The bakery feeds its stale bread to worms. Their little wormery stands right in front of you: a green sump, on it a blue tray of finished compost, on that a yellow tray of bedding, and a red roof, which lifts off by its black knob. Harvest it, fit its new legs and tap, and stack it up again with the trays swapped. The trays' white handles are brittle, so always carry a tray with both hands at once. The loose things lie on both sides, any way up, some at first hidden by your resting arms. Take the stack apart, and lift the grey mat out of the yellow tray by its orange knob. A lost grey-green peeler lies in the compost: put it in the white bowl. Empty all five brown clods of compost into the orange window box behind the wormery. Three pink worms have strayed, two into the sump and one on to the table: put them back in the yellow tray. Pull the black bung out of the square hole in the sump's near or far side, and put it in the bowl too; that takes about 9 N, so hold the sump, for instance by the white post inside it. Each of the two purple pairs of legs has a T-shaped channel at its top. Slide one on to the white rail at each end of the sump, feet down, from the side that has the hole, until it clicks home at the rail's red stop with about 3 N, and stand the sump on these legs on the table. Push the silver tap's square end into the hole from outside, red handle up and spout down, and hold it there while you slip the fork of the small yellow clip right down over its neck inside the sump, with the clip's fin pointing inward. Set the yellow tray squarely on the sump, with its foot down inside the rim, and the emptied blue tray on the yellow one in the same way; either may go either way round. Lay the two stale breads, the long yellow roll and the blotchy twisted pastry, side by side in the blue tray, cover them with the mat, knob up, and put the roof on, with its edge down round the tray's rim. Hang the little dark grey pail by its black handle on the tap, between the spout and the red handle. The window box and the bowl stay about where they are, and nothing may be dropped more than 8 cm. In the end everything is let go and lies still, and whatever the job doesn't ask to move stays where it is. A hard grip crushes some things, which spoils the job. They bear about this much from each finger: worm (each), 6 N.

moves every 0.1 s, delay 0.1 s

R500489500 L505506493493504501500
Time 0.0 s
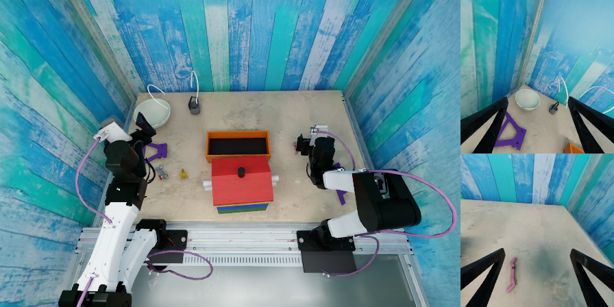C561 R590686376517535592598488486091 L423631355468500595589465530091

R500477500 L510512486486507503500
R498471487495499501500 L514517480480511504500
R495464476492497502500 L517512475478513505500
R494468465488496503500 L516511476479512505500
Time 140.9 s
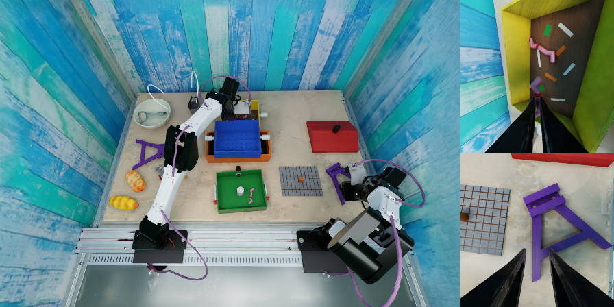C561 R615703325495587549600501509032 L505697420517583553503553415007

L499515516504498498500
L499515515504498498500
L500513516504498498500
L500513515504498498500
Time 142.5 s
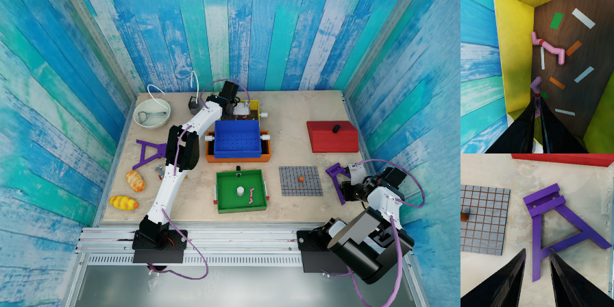C561 R615703325495587549600501509032 L505703424517581556506556417007

L501494500
L501493500
L501493500
L501494500
L501494500
L501494500
L500494500
L500494500
L500494500500500500517
L500494500500500500517
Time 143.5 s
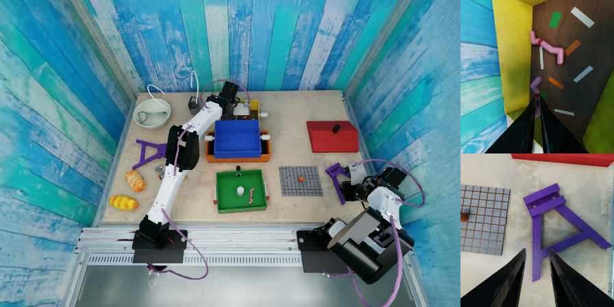C561 R615703325495587549600501509032 L505703424517581556506556417014

L500494500500500500510
L500496500
L500498499
hold
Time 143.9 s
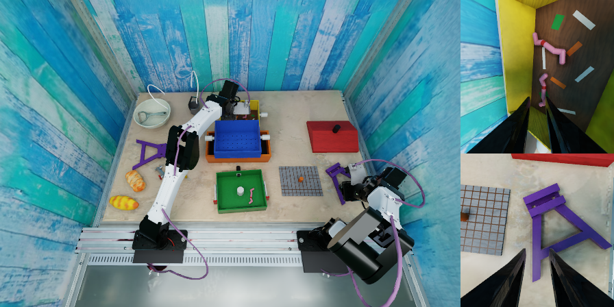C561 R615703325495587549600501509032 L505701424517581556506556418023

L499499497
L498497495
L498488493
L497481491
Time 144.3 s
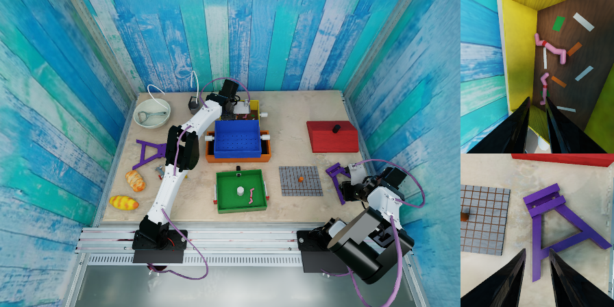C561 R615703325495587549600501509032 L505699424517580557506557418023

L496479489
L495480488
L495477485
L496472482
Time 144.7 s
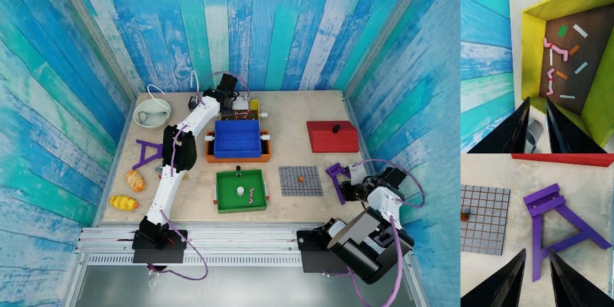C561 R615703325495587549600501509032 L503690422517580557507557418023

L500462470498498500500
L506454459498497499500
L511455447495490496500
L514464440492484493500
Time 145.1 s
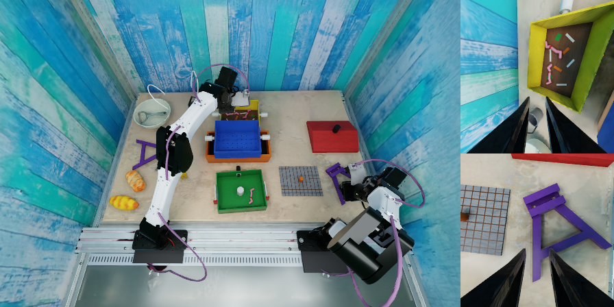C561 R615703325495587549600501509032 L504672412518579559510558419023

L511485443489480493500
L505502447486480495500
L501509453486480496500
L497514467489484499500
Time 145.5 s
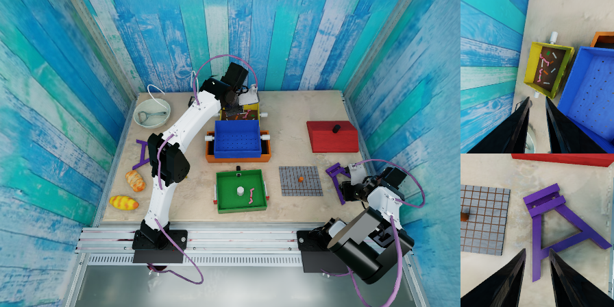C561 R615703325495587549600501509032 L509661397517580557526552419023

L498511466490484499500
L501509462491484498500
L503507455491483497500
L502508464492487498500
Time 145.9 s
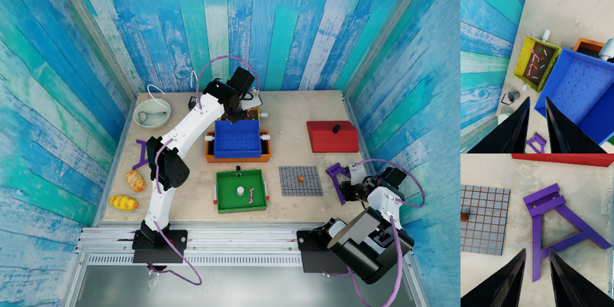C561 R615703325495587549600501509032 L511660385512585552542543420023

L502508464493486497500
L501512463492484497500
L501515456491482497500
L502514466493486499500
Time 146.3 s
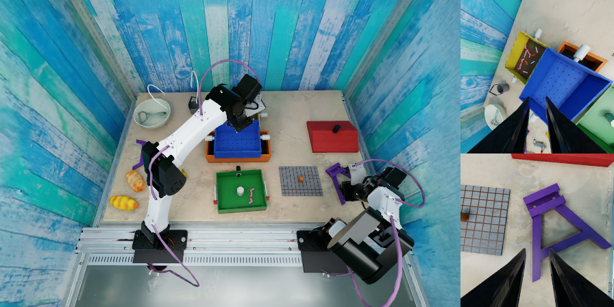C561 R615703325495587549600501509032 L513659373511586549554536424023

L503514465493486498500
L501516464493484498500
L501519456492483498500
L500516466493486499500
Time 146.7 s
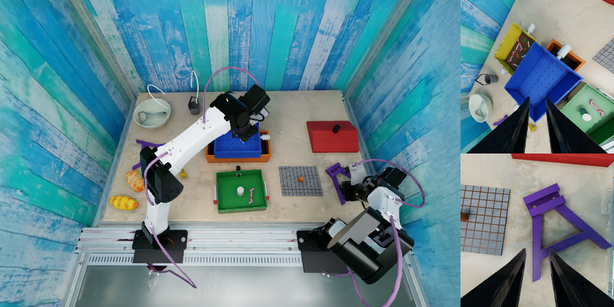C561 R615703325495587549600501509032 L516659362509588546565529430023

L501518465493486499500
L500523465493484499500
L500528459492482499500
L500523468494486500500
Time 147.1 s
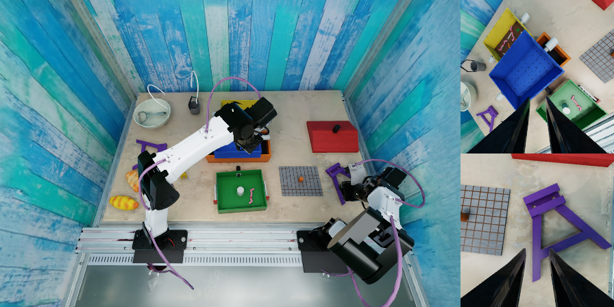C561 R615703325495587549600501509032 L518662350509590542575522438023

L501526469494486499500
L499531470494484498500
L499537465493483498500
L504530474496487498500
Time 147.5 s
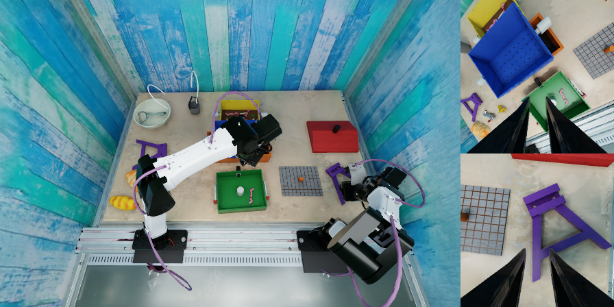C561 R615703325495587549600501509032 L517668339504593537583517447023

L509530477496486495500
L510533477496485494500
L509540472495483494500
L509533476496487495500
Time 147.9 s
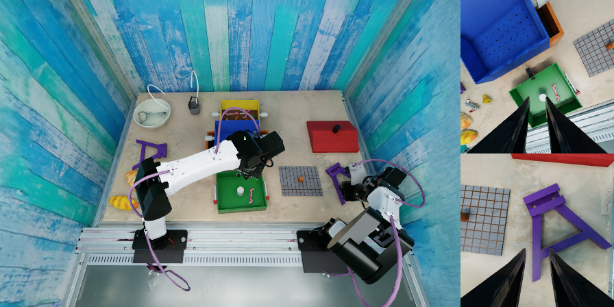C561 R615703325495587549600501509032 L519676331503594534590513458023

L510533476495486493500
L510535475495485492500
L509539471494484493500
L509533475494488495500
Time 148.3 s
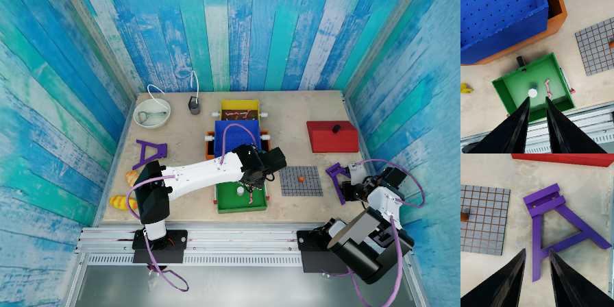C561 R615703325495587549600501509032 L520684324503595532595507470023

L509531479495489495500
L507531484495489495500
L504534484495490497500
L504530484495492498500
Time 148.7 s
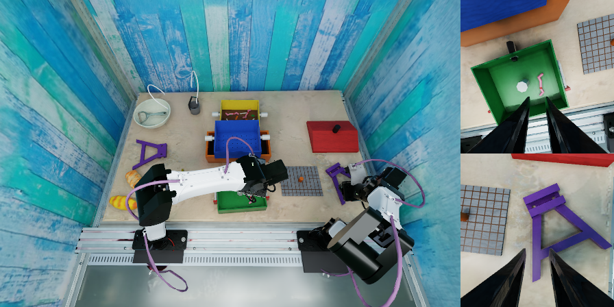C561 R615703325495587549600501509032 L522689318506595529598501480023

L504528489496495499500
L502528492497497500500
L500530494497499502500
L499530495497500503500
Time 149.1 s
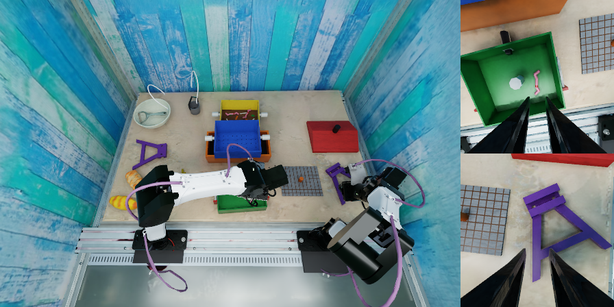C561 R615703325495587549600501509032 L523692317508595529599497485023

L500527495497500503500
L499529495497501503500
L498532496497501504500
L497532496497501505500
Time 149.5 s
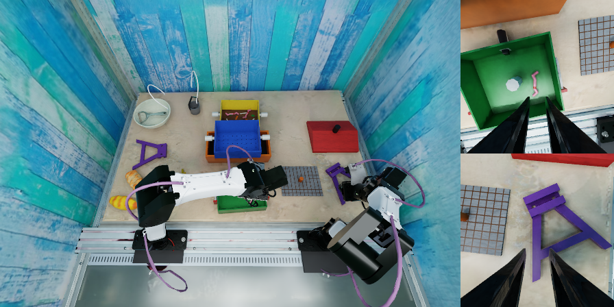C561 R615703325495587549600501509032 L524693317509595529599495485023

L497529496497501505500
L496528496496501505500
L495528495496501506500
L494528495496501506500
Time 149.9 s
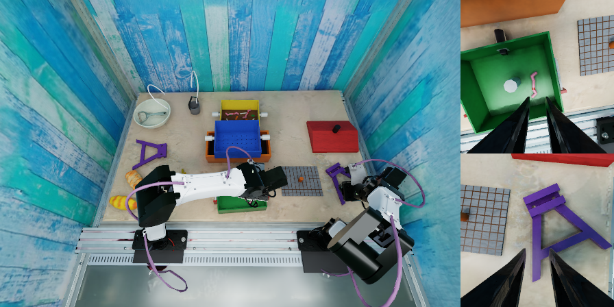C561 R615703325495587549600501509032 L525693317511595529599493485023

L494528494496501507500
L495524495497501506500
L497515497498501504500
L499505499
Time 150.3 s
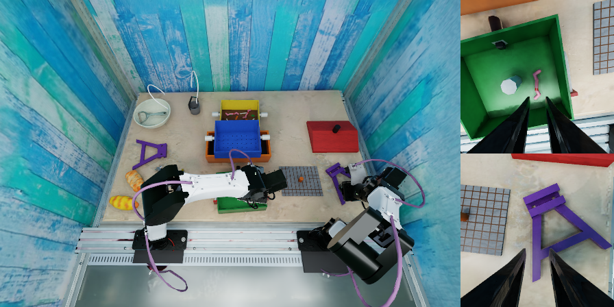C561 R615702325495587549600501509032 L523700316505596526599499485023

hold
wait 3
L499505501
L499510502
L499513502
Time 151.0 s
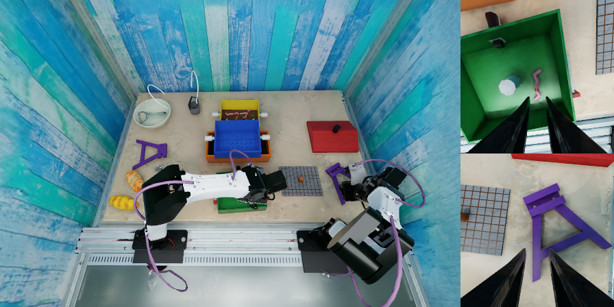C561 R615702325495587549600501509032 L523701316505596526599498485023

L500510502
L501509502500502500500
L501508502
L500510503
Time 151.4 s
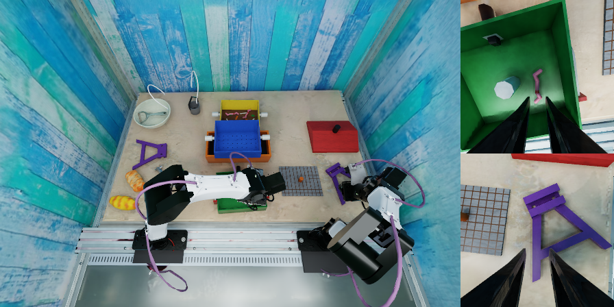C561 R615702325495587549600501509032 L523704316506596526599499484023

L500511503
L500511504
L500507504
L500504504
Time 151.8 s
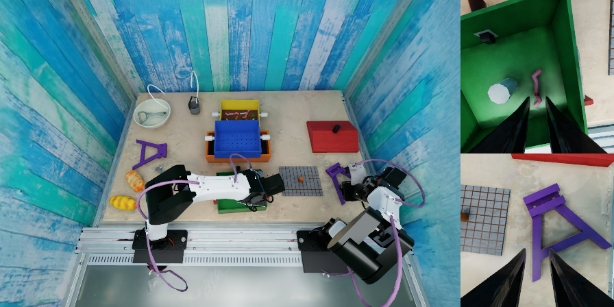C561 R615702325495587549600501509032 L523707316506596526599499483023

L500502504
L499502504
L498502504
L498502503
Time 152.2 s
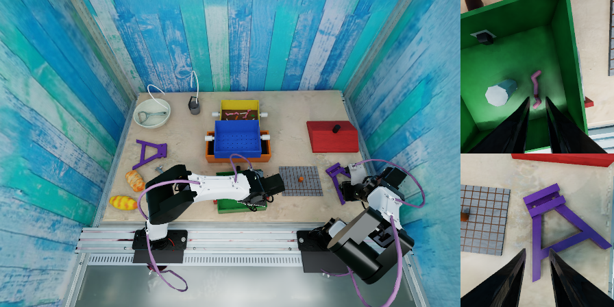C561 R615702325495587549600501509032 L524707317506596526599498483023

L499501501
hold
L500503500
L500505501
L500507502
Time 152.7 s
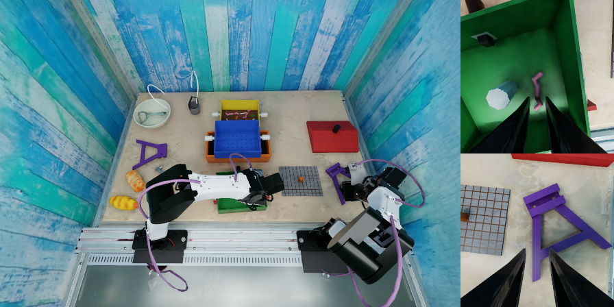C561 R615702325495587549600501509032 L523708317506596526599499483023

L500507502
L501507503
L502507502
L502504502
